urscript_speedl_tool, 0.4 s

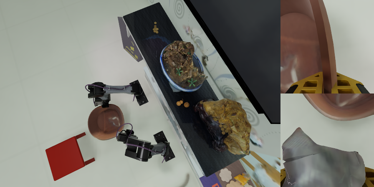R -113 1193 -115, -26 96 5, 20 0 98, 61. L -371 1335 166, -33 89 -31, -21 25 95, 4. Camera 1055, 0 98 22, 100 0 0

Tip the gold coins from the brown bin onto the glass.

speedl(in_tool([0.000, 0.000, 0.000, 0.00, 0.00, 0.00]), a=5) # right
rq_move(95) # right
speedl(in_tool([-0.044, -0.001, 0.097, 0.05, -0.03, -0.08]), a=5) # left
rq_move(255) # left
